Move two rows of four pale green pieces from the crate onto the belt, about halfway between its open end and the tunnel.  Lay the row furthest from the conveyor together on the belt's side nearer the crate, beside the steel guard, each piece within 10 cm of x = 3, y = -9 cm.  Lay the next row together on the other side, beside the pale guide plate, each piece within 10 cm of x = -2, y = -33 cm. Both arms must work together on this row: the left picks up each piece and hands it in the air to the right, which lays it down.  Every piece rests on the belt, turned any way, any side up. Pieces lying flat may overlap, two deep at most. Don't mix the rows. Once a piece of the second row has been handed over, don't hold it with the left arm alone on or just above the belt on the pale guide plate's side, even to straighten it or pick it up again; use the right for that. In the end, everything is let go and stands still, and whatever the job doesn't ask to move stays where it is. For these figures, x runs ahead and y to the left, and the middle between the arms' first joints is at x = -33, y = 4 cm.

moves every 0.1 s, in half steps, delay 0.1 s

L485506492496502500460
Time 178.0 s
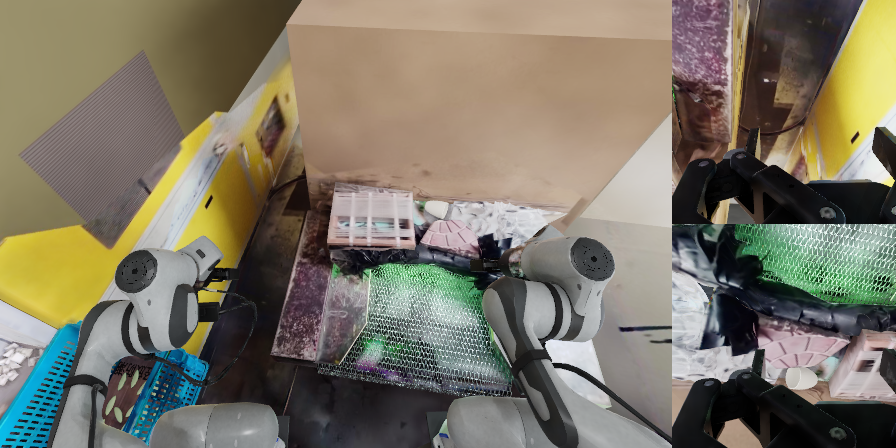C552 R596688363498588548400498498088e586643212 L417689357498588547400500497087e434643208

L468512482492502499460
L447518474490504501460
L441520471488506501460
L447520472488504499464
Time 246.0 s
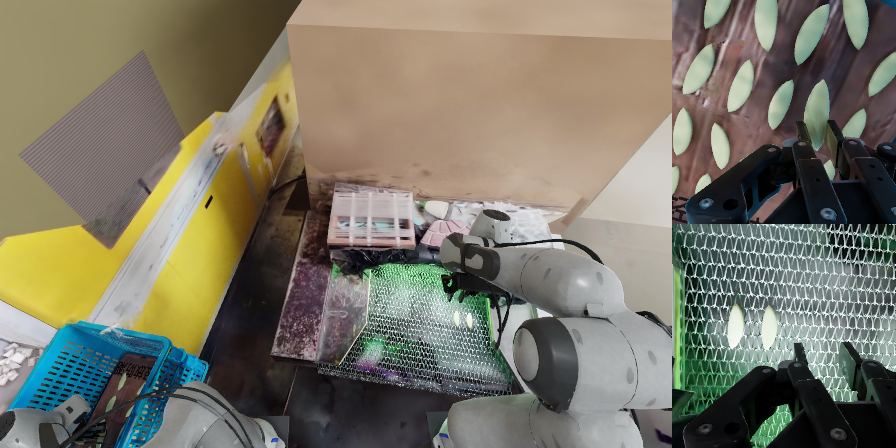C552 R589750366489597477401491510032e588616283 L313791278502600506402504479018e384648227

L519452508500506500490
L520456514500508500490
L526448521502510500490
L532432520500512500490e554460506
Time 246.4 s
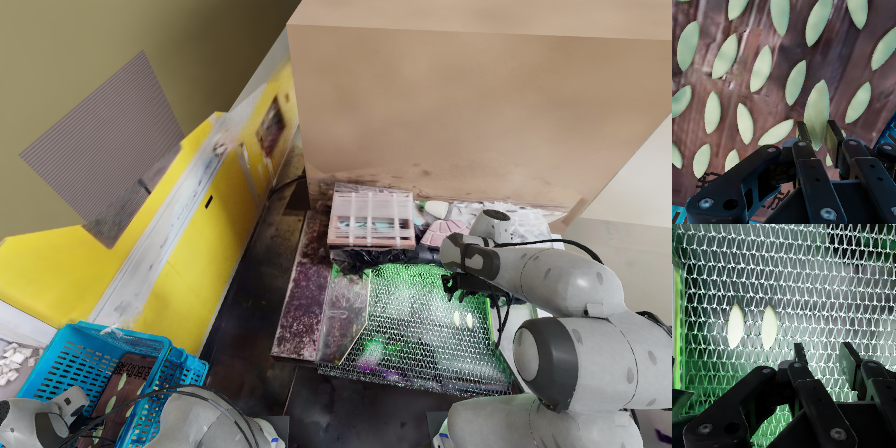C552 R589750366489597477401491510032e588616283 L317780281502600507401503486018e391640229

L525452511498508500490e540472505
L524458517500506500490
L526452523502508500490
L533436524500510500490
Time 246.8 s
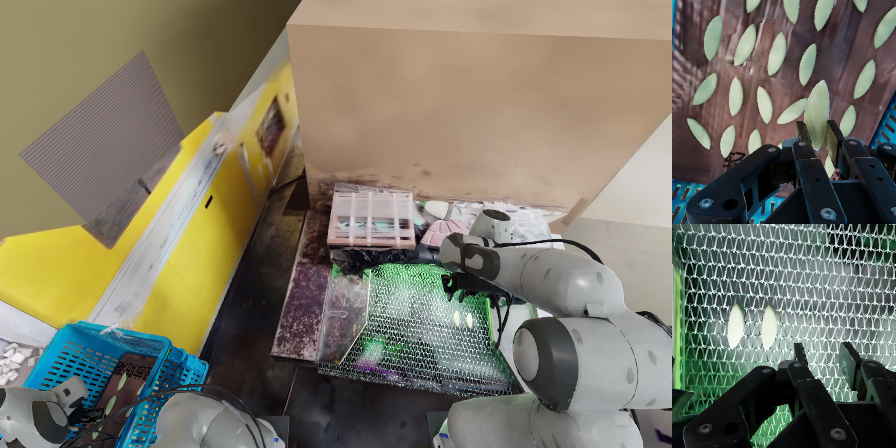C552 R589750366489597477401491510032e588616283 L321769286502600507400503492018e399634230

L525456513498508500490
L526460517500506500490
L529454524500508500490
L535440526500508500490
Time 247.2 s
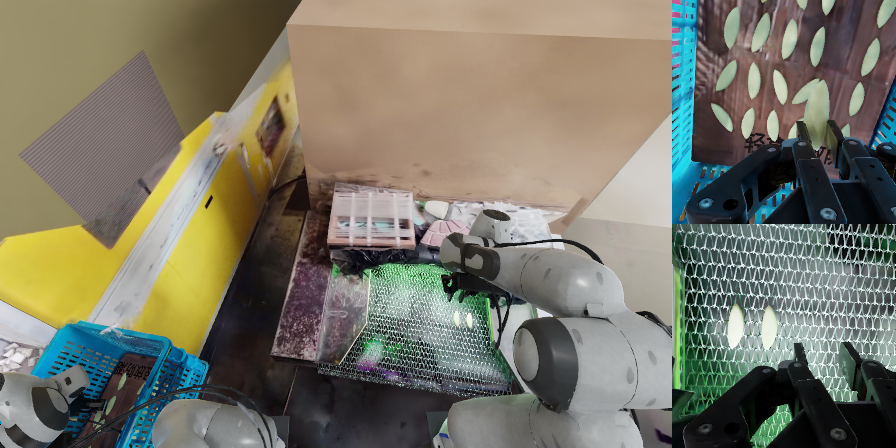C552 R589750366489597477401491510032e588616283 L327759290502600506400503499018e407630231

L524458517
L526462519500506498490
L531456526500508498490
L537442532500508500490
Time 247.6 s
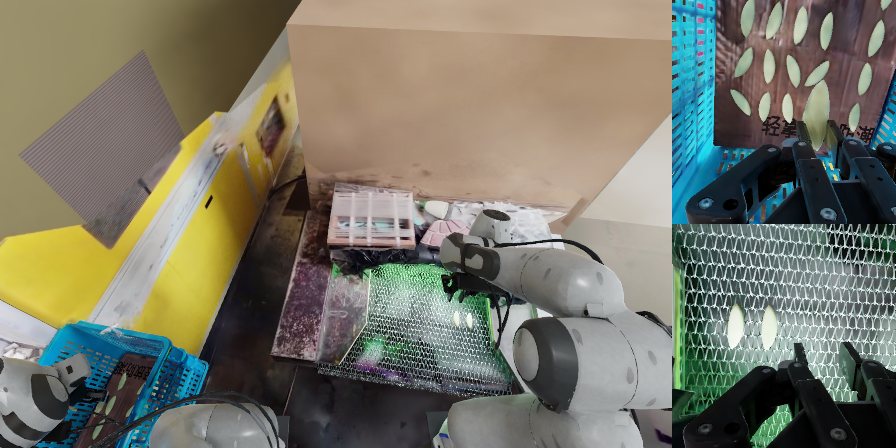C552 R589750366489597477401491510032e588616283 L332749295503600506400503504018e415629228

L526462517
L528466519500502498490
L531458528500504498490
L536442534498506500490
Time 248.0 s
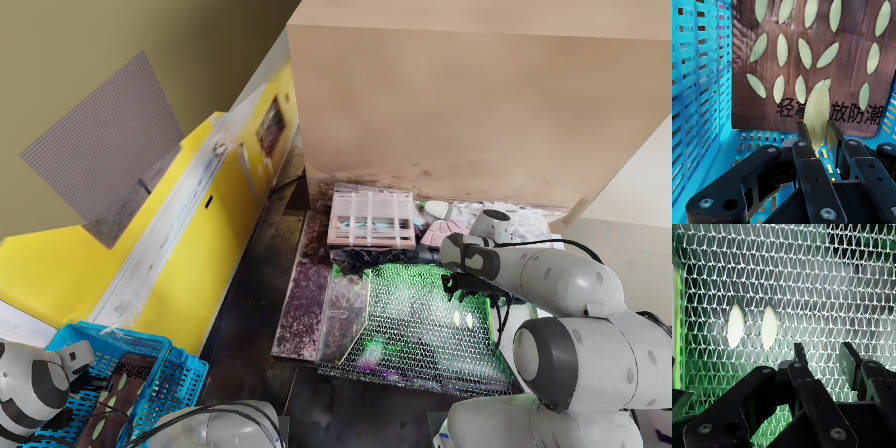C552 R589750366489597477401491510032e588616283 L338739300504600507400503508018e420630224

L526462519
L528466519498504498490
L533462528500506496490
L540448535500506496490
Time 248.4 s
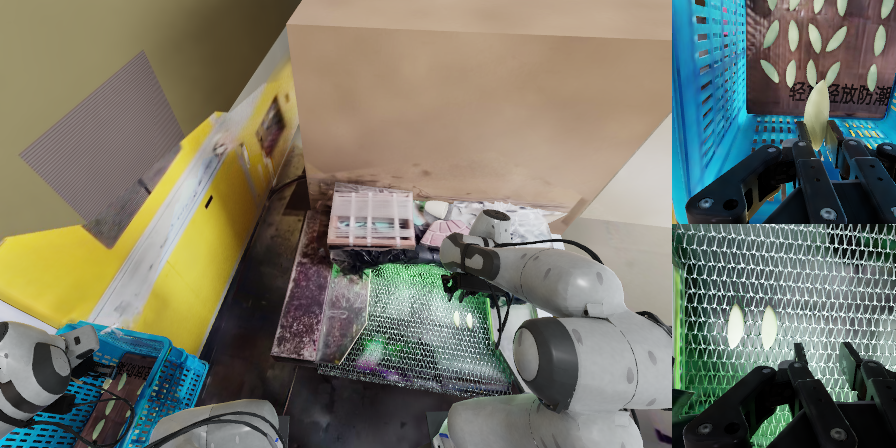C552 R589750366489597477401491510032e588616283 L344730306505600506401504512018e423632221

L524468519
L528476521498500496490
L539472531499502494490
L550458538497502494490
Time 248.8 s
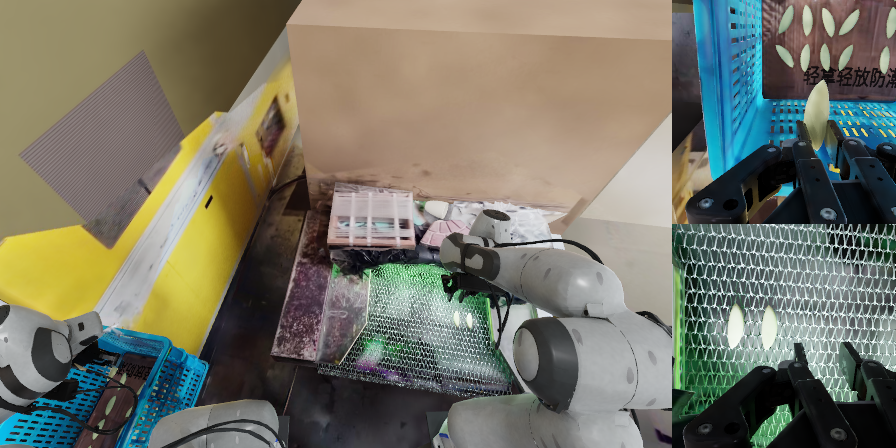C552 R589750366489597477401491510032e588616283 L350723311508600506401507515018e423633220

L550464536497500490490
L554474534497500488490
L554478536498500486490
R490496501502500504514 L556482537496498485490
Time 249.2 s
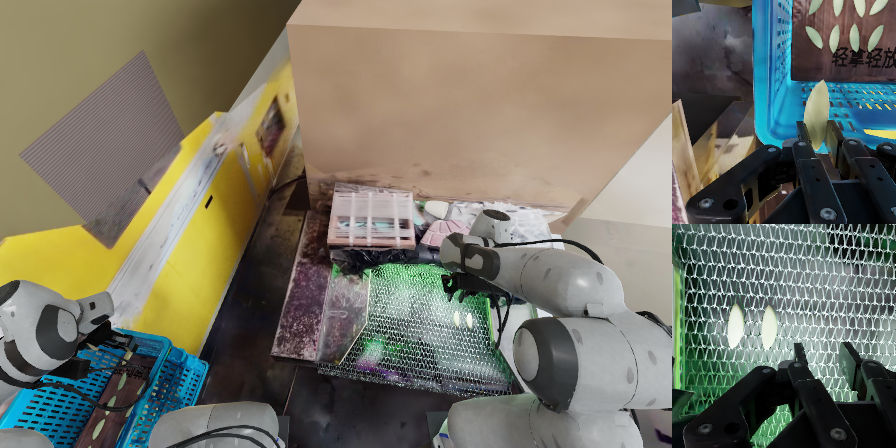C552 R589750366489597477401491510032e588616283 L362716319516599504402515516018e421632221

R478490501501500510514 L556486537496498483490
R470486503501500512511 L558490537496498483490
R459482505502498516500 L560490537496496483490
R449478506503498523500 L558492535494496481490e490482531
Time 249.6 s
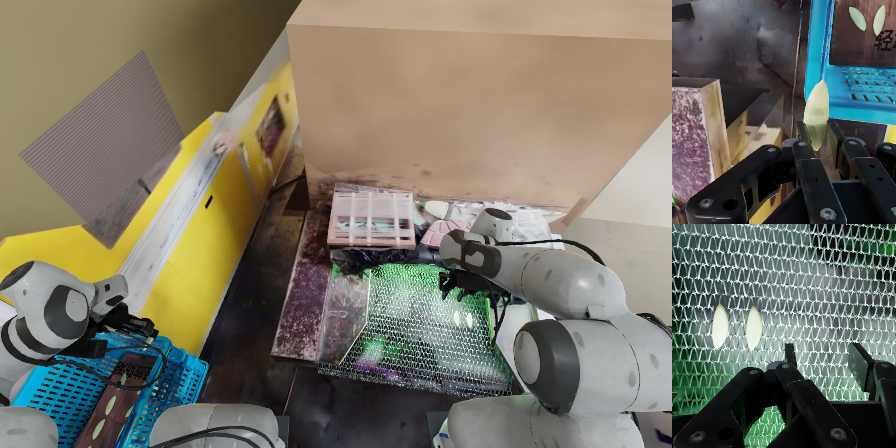C552 R585748367483596478402485510046e588616282 L374712327528596502405527514018e418630224

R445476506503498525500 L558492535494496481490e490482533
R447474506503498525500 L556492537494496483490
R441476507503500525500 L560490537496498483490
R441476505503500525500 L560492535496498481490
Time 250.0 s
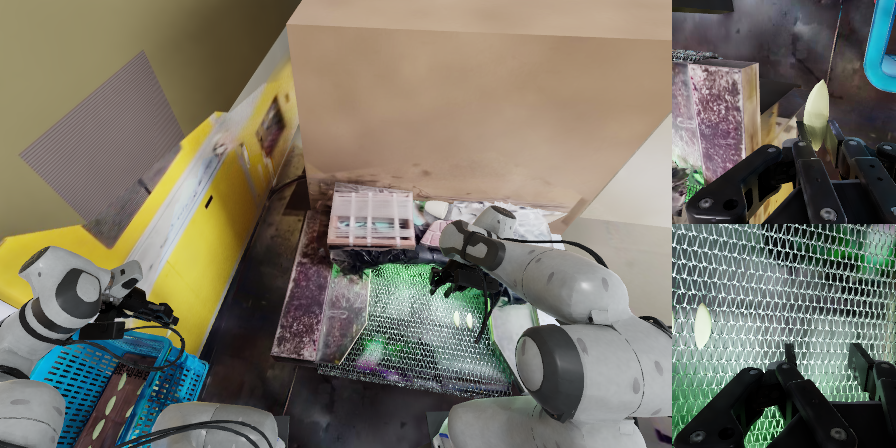C552 R573743368467592479406468508046e588616281 L387710334540592500409540511018e415628230

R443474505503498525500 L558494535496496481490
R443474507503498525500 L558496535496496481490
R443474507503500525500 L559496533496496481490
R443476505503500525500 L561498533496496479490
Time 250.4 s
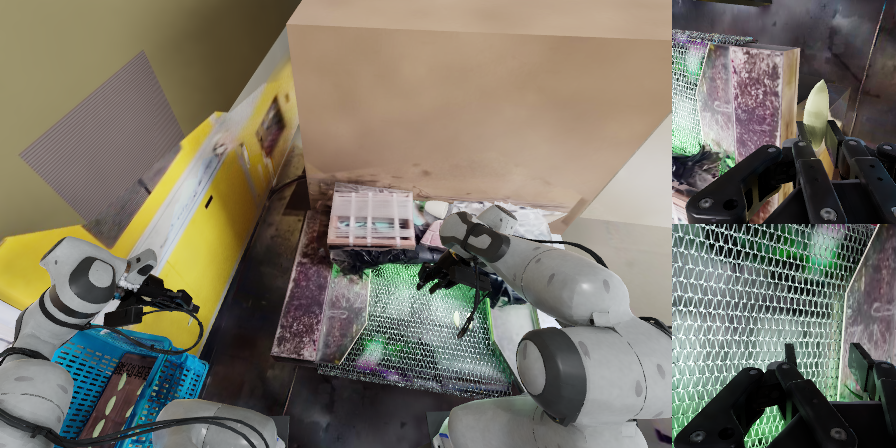C552 R561737370451585481413452506046e588616280 L400708342553585499415552509018e412626235

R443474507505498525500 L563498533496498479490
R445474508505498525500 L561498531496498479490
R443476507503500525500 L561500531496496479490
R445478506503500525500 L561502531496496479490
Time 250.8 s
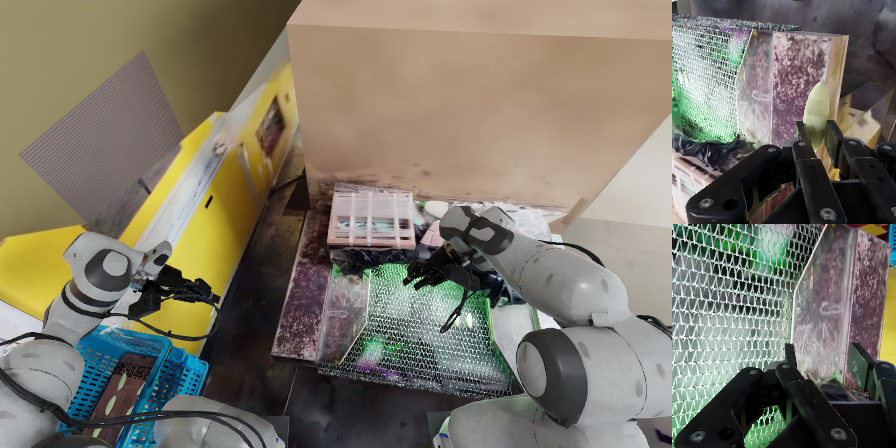C552 R549732371437576483423437504046e588616281 L414707348565576498424565506018e409624241

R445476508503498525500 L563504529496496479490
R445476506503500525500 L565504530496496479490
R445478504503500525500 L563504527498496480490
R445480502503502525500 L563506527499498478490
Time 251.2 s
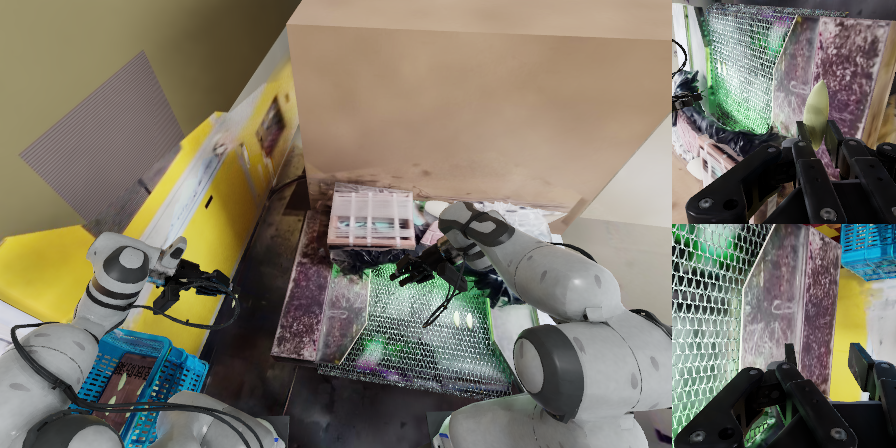C552 R537726372425564484435424501046e587616283 L428707354576565498436576504018e407623246

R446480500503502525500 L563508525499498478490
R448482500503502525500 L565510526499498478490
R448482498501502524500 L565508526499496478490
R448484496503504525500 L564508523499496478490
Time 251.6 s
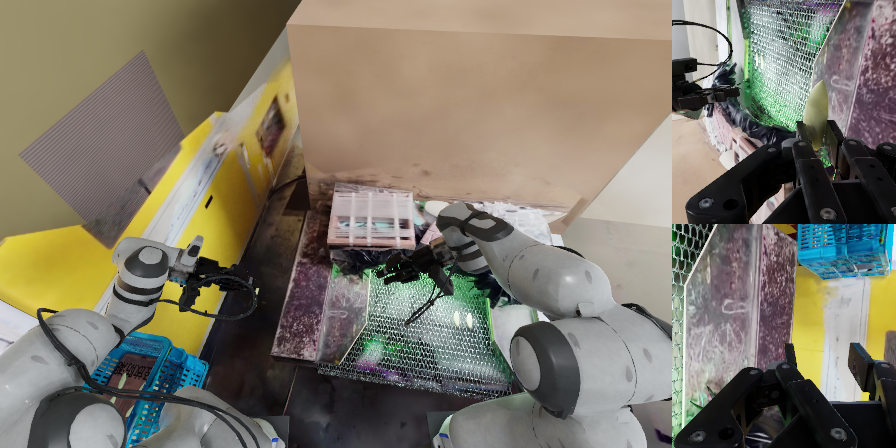C552 R526721371414549485450413500046e586616284 L442707359586551499450586503018e405622253

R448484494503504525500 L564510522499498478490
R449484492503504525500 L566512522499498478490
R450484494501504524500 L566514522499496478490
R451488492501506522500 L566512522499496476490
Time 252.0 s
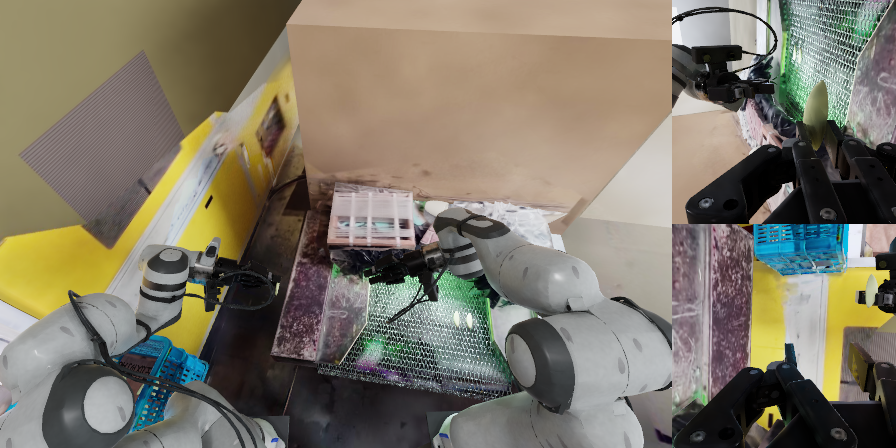C552 R515717370406533488467406500046e585617286 L456707363594535500465594501018e406621262

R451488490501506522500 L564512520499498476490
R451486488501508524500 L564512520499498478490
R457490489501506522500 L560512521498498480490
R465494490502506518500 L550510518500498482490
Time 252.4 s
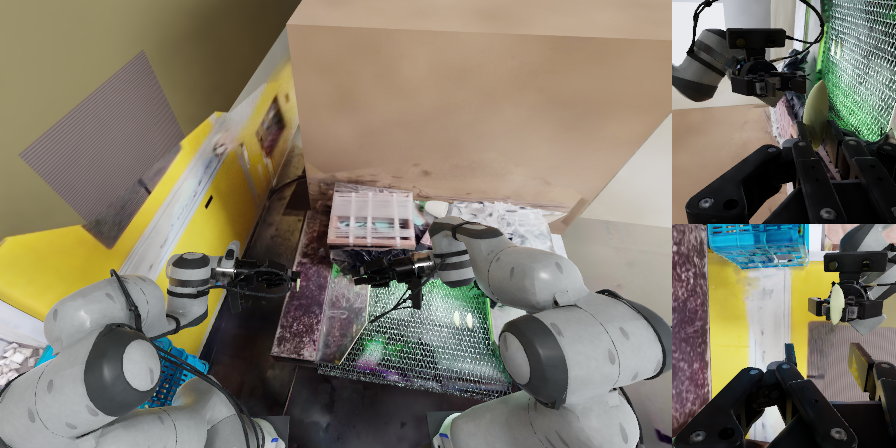C552 R505714368402517492483401500046e584617289 L470708367598518501482598500018e411619275

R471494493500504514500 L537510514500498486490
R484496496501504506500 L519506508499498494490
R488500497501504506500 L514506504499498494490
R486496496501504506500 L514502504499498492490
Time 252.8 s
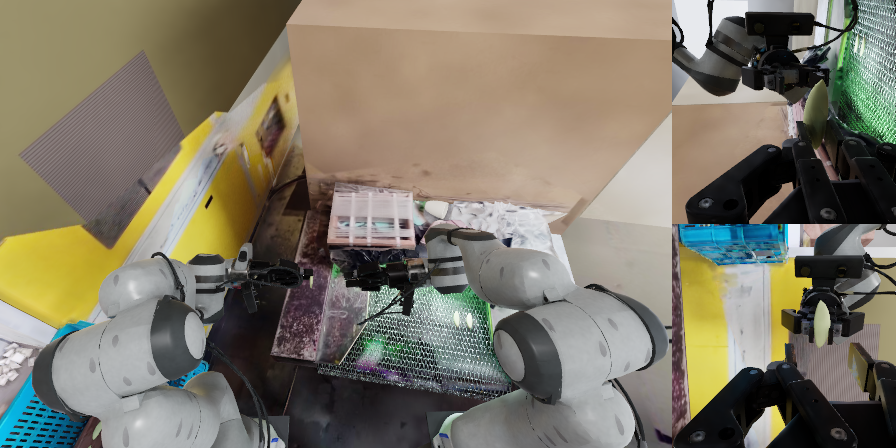C552 R500713366400508495492400500046e582618291 L477709369600508502492600501018e424618286

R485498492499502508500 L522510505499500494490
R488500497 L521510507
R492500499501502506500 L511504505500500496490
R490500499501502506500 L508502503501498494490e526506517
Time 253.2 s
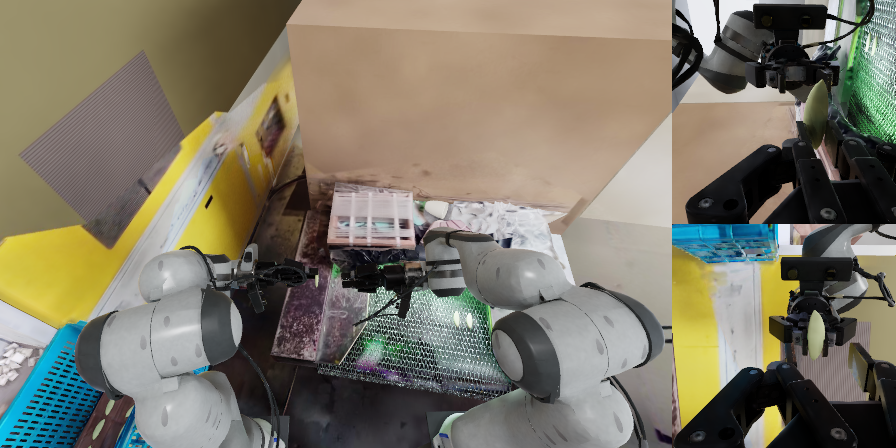C552 R497712365400504496496400500046e582618291 L481710371600504502496600501018e435619292

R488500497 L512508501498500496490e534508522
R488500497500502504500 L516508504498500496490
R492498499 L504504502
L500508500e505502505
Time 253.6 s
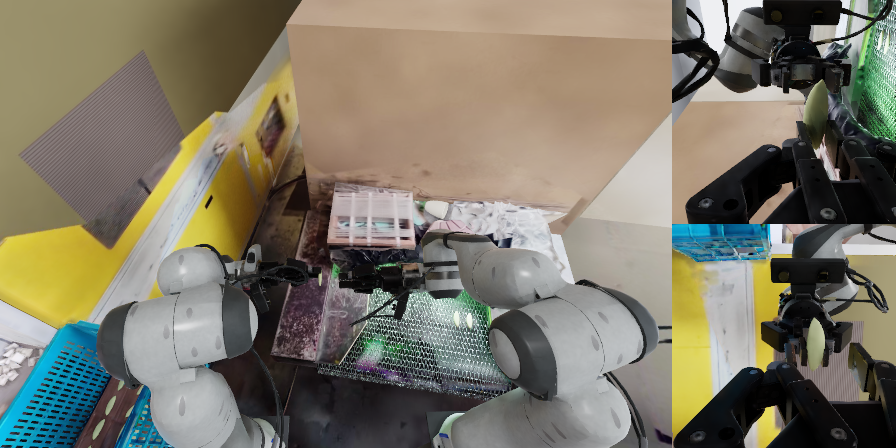C552 R495711364400500496500400499046e581618292 L484710371600500503500600501018e439620295

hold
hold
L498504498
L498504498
